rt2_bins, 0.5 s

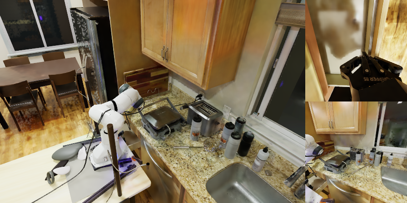R 183 489 -226, 4 -7 -100, -100 0 -4, 0. Camera -223 -925 1085, 44 72 -54, 85 -52 0

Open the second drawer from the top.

0 112 128 129 128 128 129 253
